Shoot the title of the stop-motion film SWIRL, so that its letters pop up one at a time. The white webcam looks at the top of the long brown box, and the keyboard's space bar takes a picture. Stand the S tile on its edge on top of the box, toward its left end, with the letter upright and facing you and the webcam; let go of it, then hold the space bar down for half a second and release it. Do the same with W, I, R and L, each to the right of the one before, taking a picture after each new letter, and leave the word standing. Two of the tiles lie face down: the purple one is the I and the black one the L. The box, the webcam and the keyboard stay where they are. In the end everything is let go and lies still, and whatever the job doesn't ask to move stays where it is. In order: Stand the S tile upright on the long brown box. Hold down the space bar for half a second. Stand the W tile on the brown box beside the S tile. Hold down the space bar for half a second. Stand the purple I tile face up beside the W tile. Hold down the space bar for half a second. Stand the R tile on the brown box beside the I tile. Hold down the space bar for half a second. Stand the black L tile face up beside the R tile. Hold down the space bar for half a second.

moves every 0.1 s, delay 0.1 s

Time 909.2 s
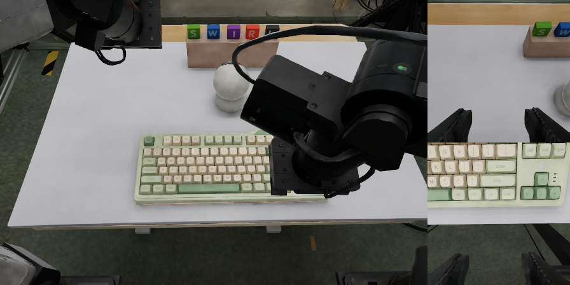C557 R534601300499598520600501502039 L470583358498571570600501501038

R520490497
R517492498
R516492499
R515492499
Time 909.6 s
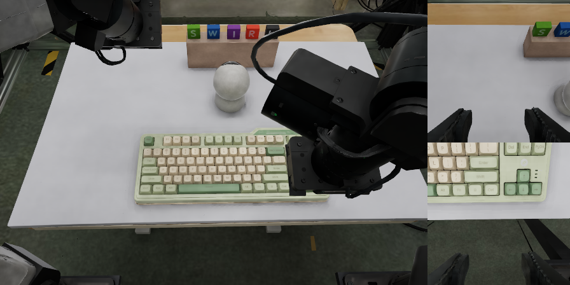C557 R538600299500598519600500502039 L470583358498571570600501501038

R514493499
R514493499
R513494499
R510494499
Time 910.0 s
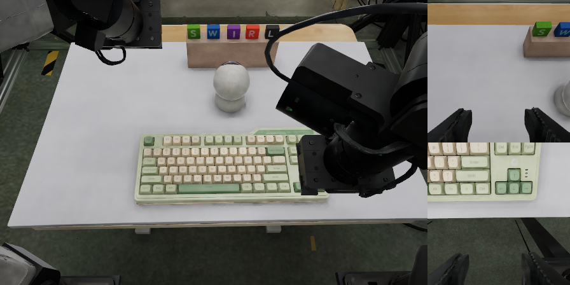C557 R541599299500598519600500502039 L470583358498571570600501501038

R507495499
R506496499
R505496500
R504496500
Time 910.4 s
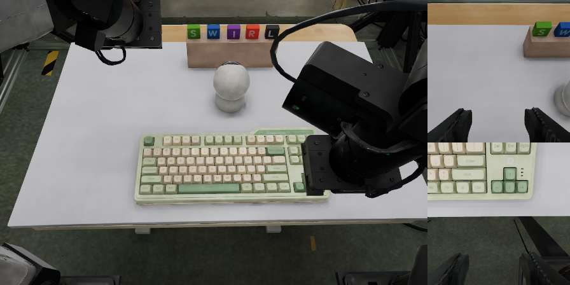C557 R542598299500598519600500503039 L470583358498571570600501501038

R503497500
R502498500
hold
hold
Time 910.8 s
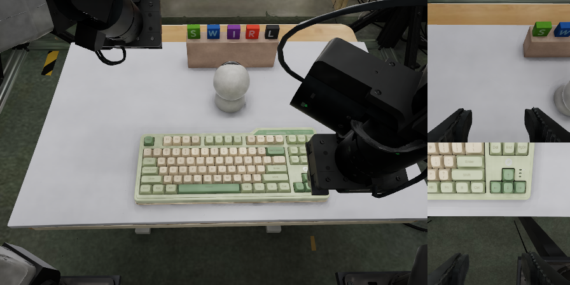C557 R543597299499598520600500504039 L470583358498571570600501501038

hold
hold
hold
hold
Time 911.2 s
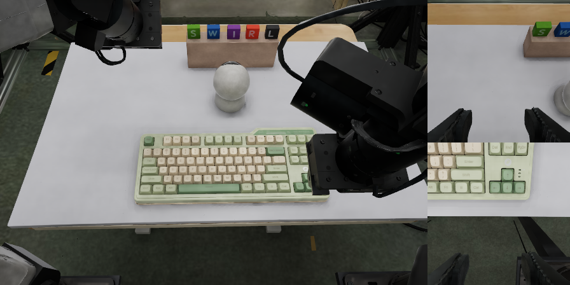C557 R543597299499598520600500504039 L470583358498571570600501501038

hold
hold
hold
hold
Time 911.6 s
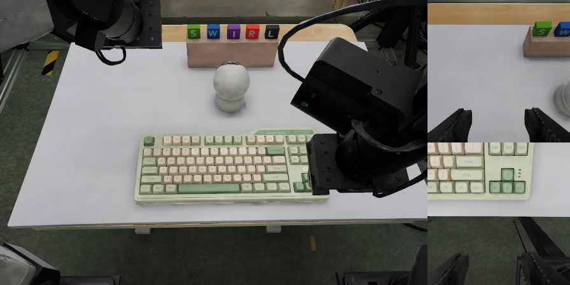C557 R543597299499598520600500504039 L470584358498571570600501501038

hold
hold
hold
hold
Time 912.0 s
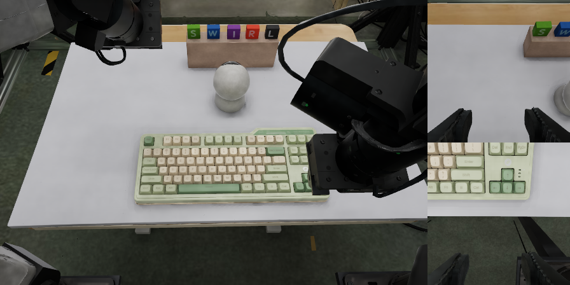C557 R543597299499598520600500504039 L470584358498571570600501501038

done
